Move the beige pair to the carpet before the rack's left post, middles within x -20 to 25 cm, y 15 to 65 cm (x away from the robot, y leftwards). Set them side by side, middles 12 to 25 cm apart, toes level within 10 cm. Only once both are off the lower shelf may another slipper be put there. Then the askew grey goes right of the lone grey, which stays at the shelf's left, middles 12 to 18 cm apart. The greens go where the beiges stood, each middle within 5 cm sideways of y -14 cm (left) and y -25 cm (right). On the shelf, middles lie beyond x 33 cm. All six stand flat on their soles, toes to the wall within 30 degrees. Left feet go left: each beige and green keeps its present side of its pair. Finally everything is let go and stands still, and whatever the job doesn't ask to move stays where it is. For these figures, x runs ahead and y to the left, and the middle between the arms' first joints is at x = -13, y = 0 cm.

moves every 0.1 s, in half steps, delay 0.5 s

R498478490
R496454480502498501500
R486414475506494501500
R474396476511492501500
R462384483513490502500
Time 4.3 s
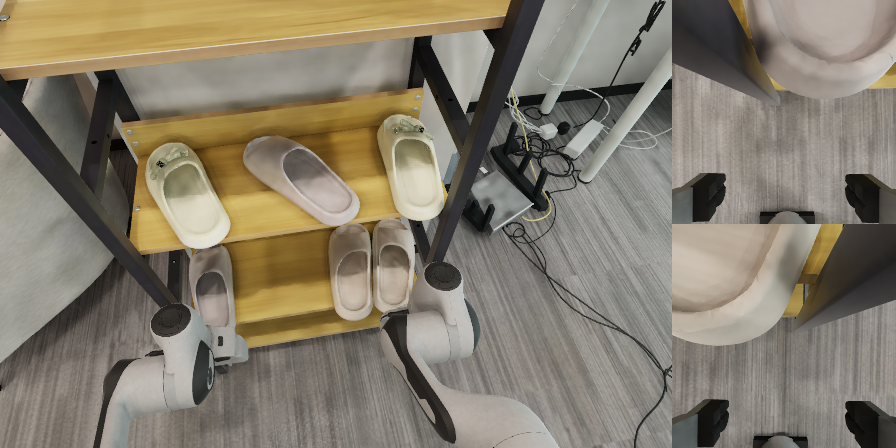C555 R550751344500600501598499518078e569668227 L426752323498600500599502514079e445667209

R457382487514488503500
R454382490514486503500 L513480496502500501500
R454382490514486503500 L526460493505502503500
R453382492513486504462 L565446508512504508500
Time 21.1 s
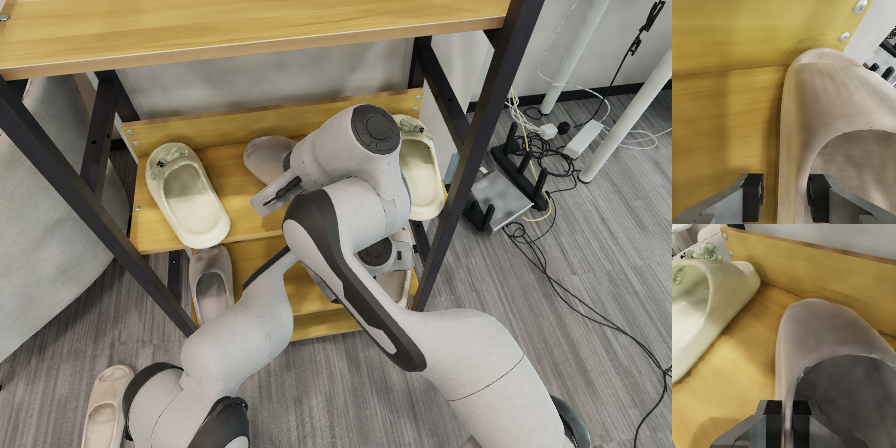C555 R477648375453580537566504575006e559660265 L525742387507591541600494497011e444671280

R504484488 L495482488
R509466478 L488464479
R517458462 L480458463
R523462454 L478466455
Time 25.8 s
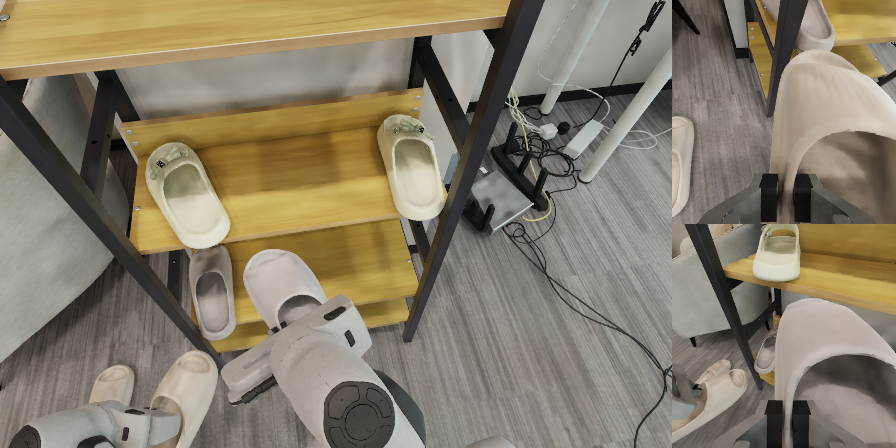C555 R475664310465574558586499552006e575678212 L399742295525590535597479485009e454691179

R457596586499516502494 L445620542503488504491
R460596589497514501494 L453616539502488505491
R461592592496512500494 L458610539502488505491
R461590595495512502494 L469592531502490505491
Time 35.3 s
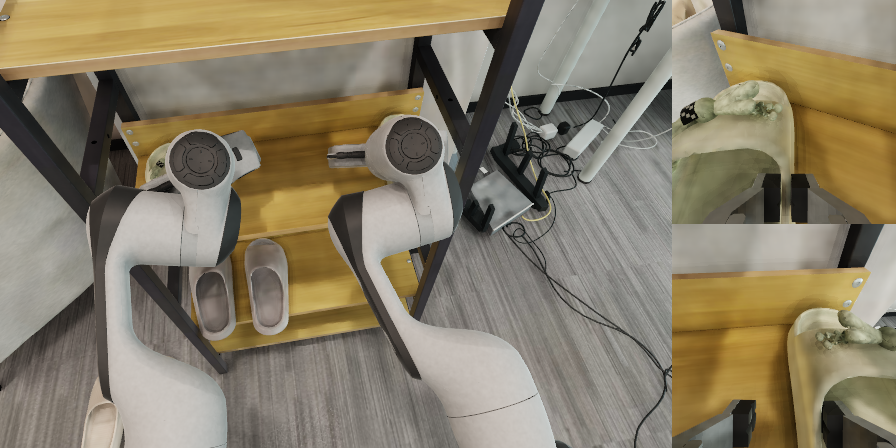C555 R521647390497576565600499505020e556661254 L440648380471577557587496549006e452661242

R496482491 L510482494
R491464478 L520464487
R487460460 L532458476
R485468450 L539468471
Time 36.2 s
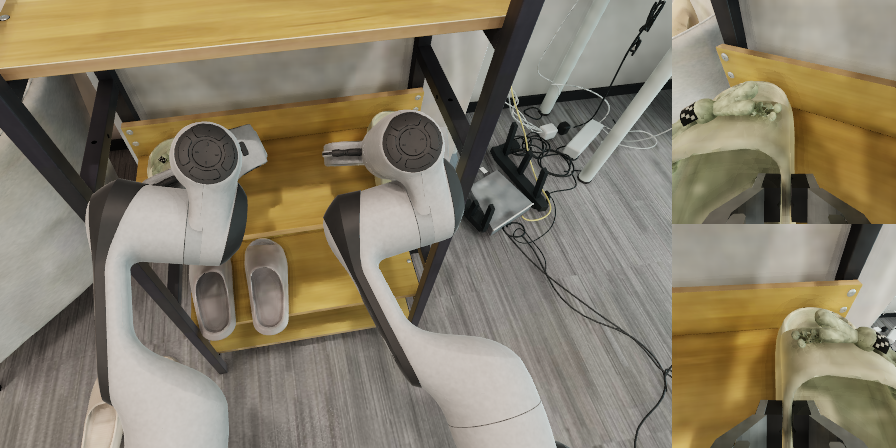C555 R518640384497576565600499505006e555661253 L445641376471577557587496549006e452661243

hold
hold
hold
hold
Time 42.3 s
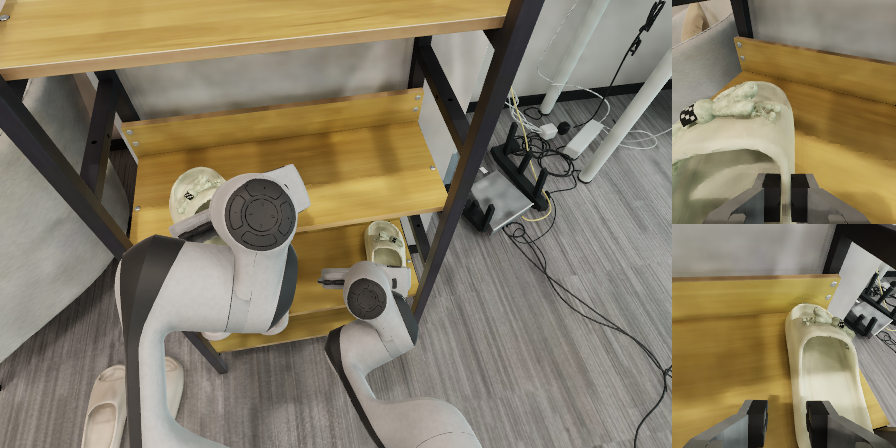C555 R519725365510583555600492495025e552669227 L464637348469575558587499549006e463667221

R616466442486496506500 L580594462502508501494
R618466443486496506500 L570608504501510498494
R617466445486494506500 L561612526500512500494
R615466450486494506500 L554608549501514498494
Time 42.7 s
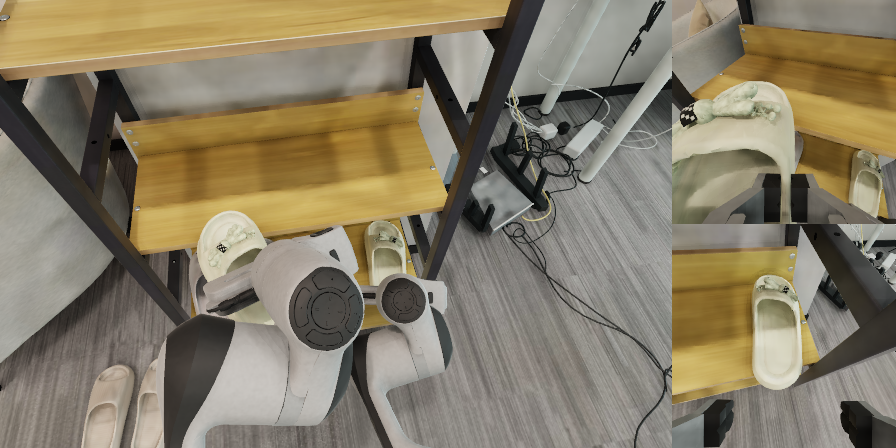C555 R539716349509590542600493494077e559678211 L480642327469574559589500546006e468674205

R610468455488496505500 L549608558501514498494
R586476463491496504500 L544602569501514498494
R564482470493496505500 L539600578499514497494
R528492485495496502500 L536596585499514497494
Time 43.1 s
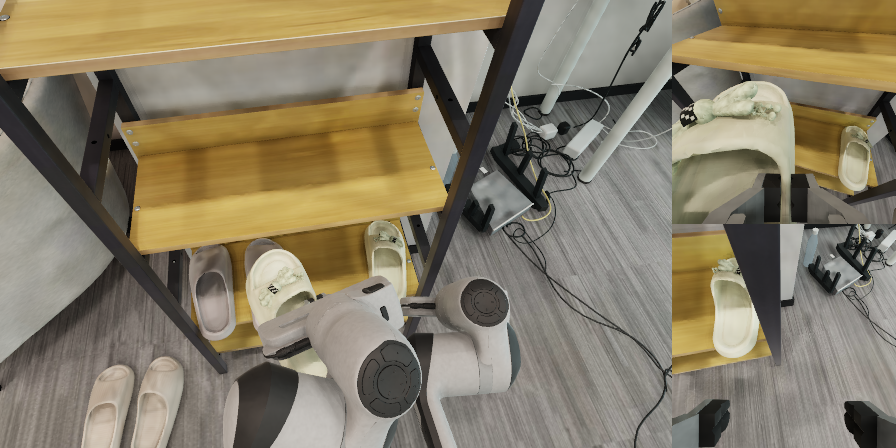C555 R564709337504594533600497497077e563685203 L495663324472574561592502539006e469681195

R506498496 L535596587501514498494
R494500504 L534594589501516498494
R496500503 L531592589501516498494e500460589
L529592593499516497494e495460603
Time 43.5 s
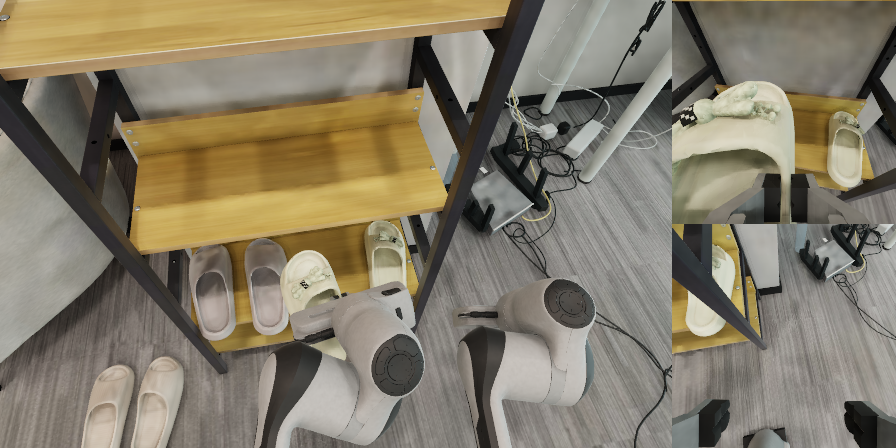C555 R583704329500596527600500498077e564686202 L504686338479574564595501530006e470679199

L529592595500514496494
L527592589501514498494
L527590585501514498494
L523578570499510497494
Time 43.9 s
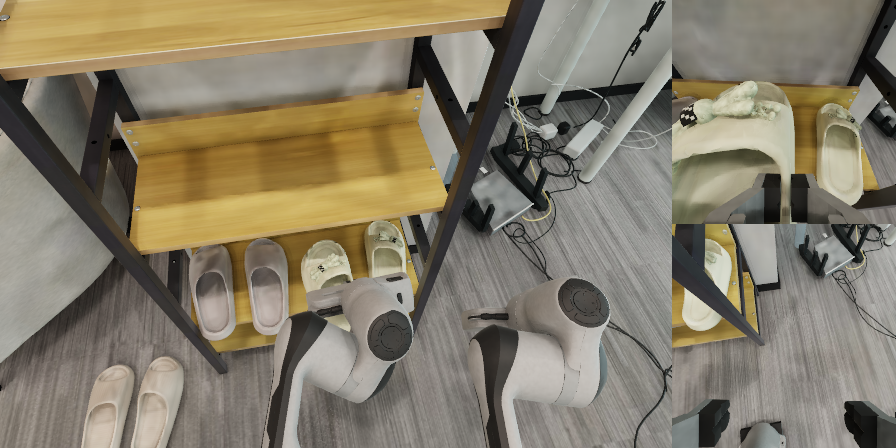C555 R585703329500597526600500499077e565686202 L510706356487575565598500519006e472673213

L516566562499508497494
L513550545
L515542532503504499494
L510528521
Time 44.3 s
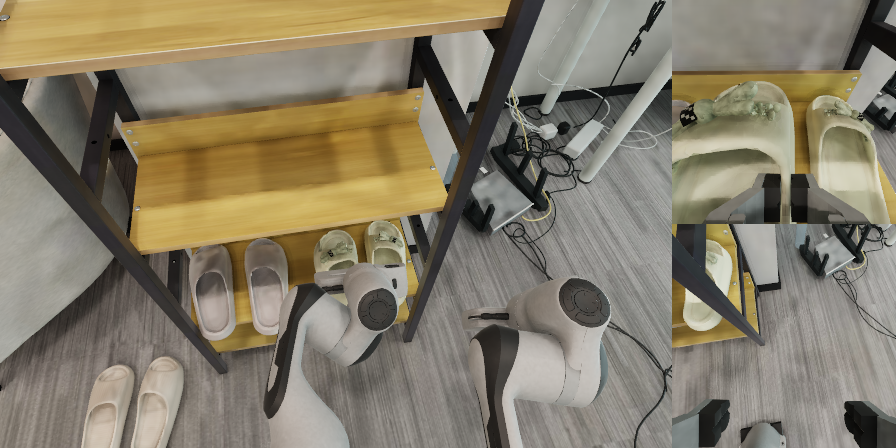C555 R584704329500597526600500500077e565686202 L514726373495575566600499509006e472668234

L506520514
L507506508
L508498502
L507494499500500500514
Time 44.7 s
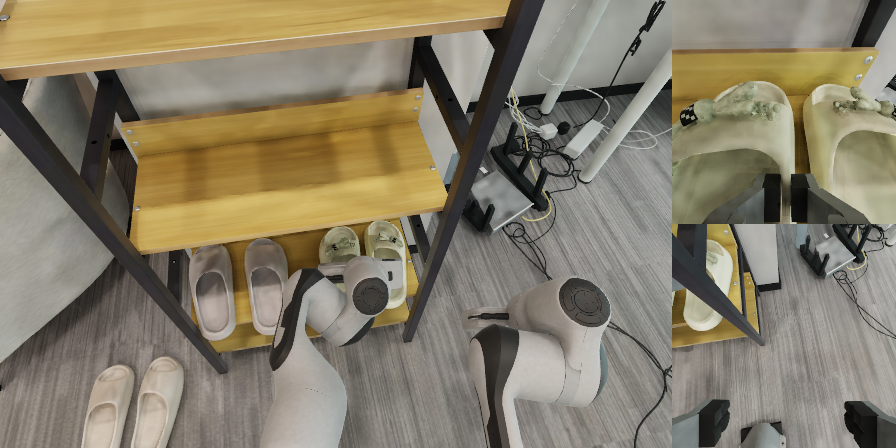C555 R584703329500597526600500500077e565686202 L516738383498576565600498506006e474668248

L505496498498500499513
L507494499500500500513
L507494499
L505498498
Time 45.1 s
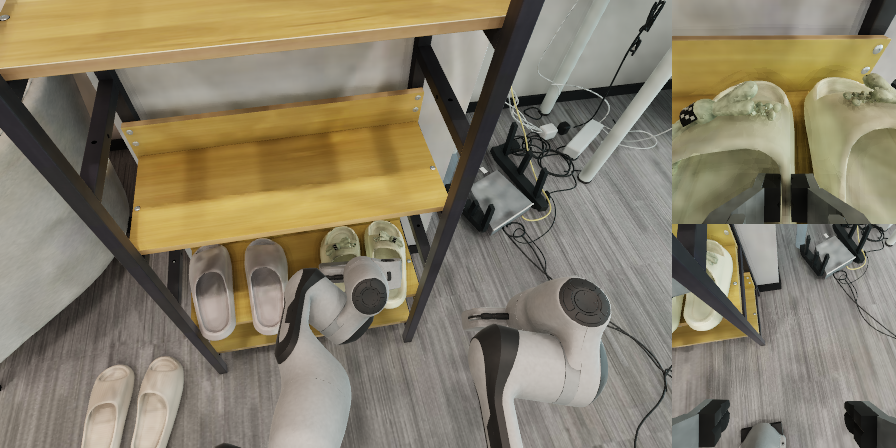C555 R584703329500597526600500500077e565686202 L516742385498575566600498505006e476670251

hold
hold
hold
hold
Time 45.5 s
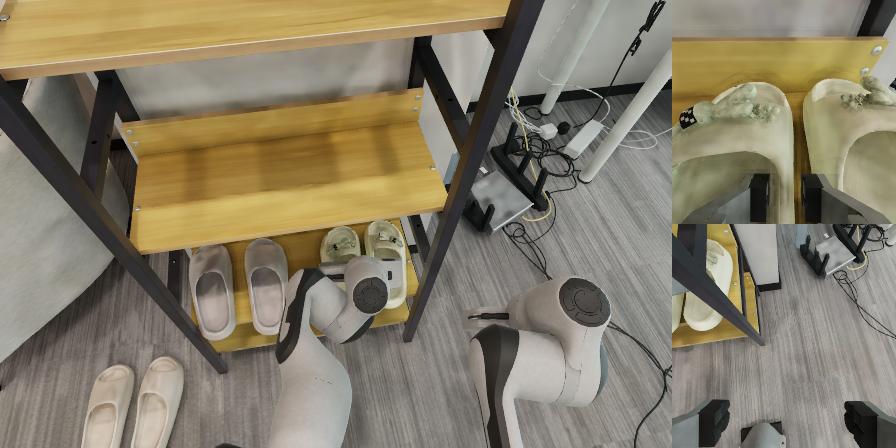C555 R584703329500597526600500500077e565686202 L516741385498575566600498505020e476670251

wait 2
L498482486
L498464472
L497444447498502499500
L495436435496502500500
L483436418491500500500
L486458439493500501500
L479456427492502503500
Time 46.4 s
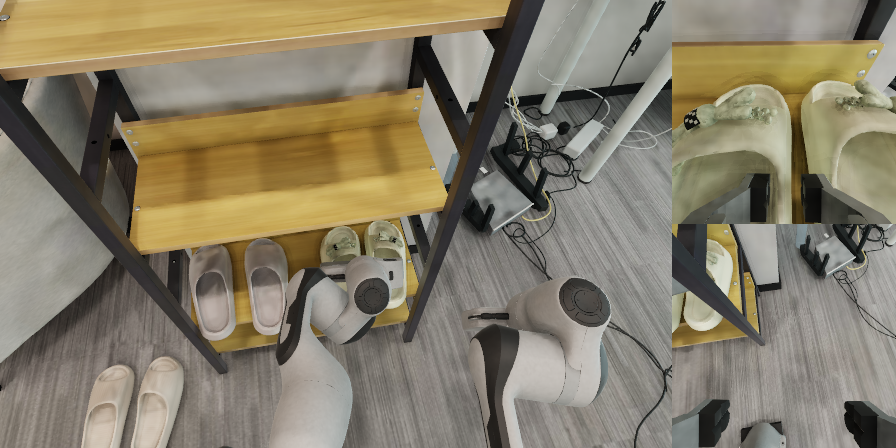C555 R584703329500597526600500500077e565686202 L516737383498575566600498506020e474668247

L471456411488504501540
L463440387482504500540
L470454404487504500540
L474476431488504501524
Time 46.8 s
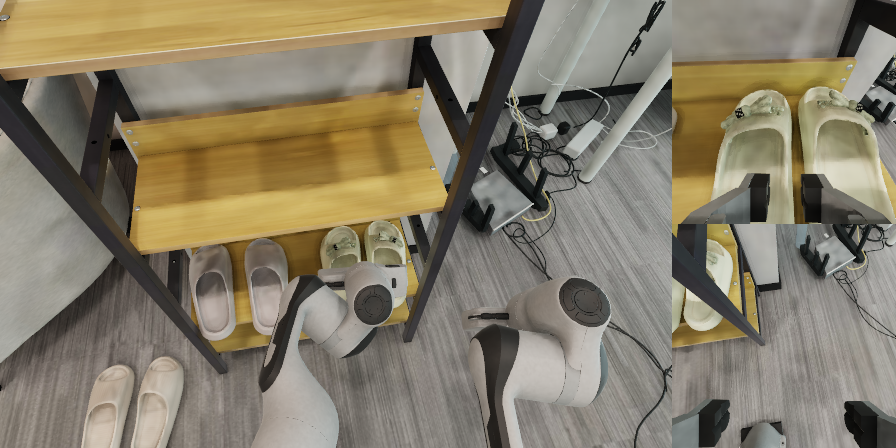C555 R584703329500597526600500500077e565686202 L515724370498577563600498505020e467666233

L485496472494504499512
L492502494
L500506504
L500506504
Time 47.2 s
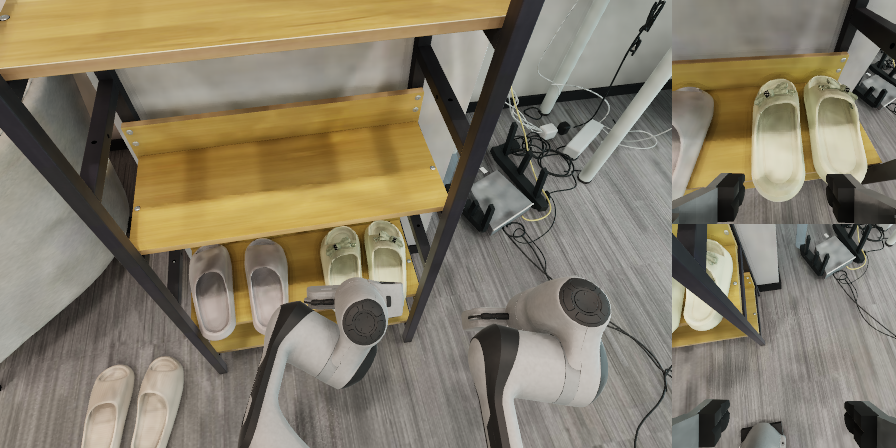C555 R584703329500597526600500500077e565686202 L509714350498582556600500504066e462667216

L501506503
L501506503
L501504503
hold
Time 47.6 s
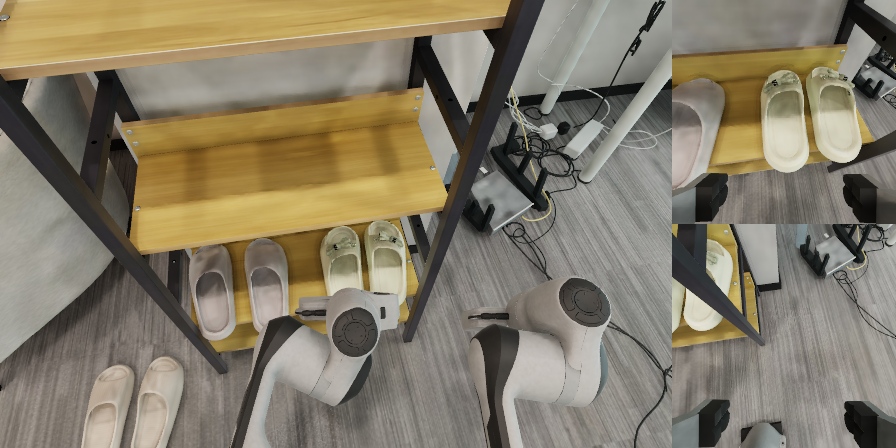C555 R584703329500597526600500500077e565686202 L507712347499584554600499502076e460669210

hold
hold
hold
hold
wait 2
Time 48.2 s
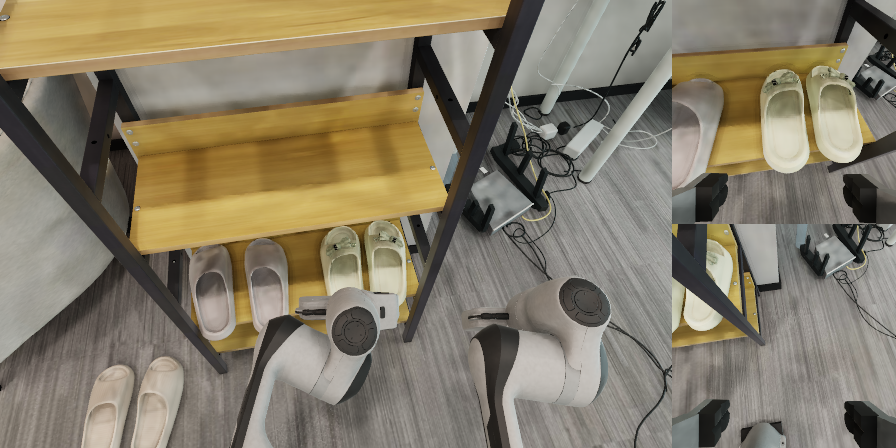C555 R584703329500597526600500500077e565686202 L507713347499584554600499502076e460669210

hold
hold
hold
hold
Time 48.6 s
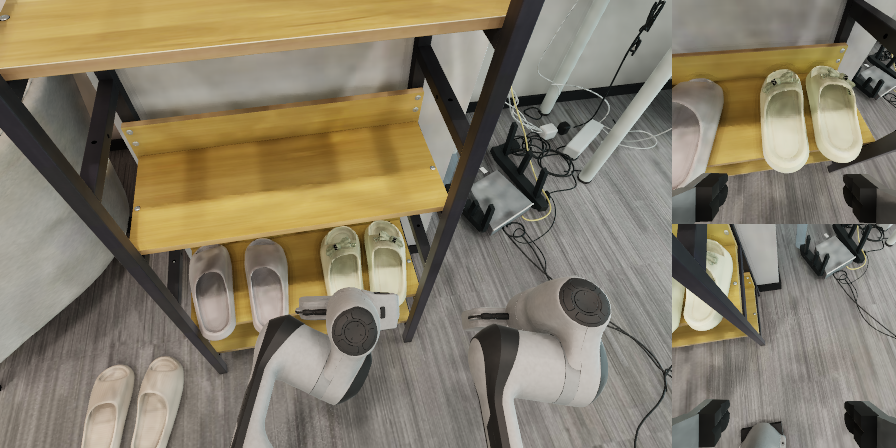C555 R584703329500597526600500500077e565686202 L507713347499584554600499502076e460669210

hold
hold
hold
hold
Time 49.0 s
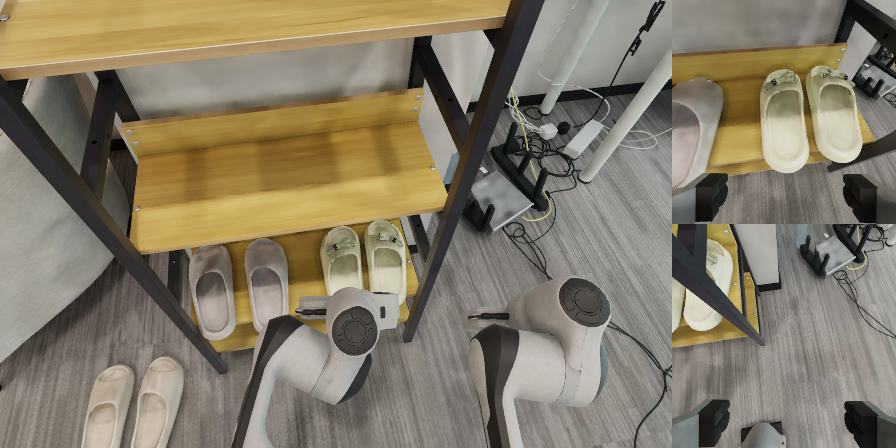C555 R584703329500597526600500500077e565686202 L507713347499584554600499502076e460669210

done
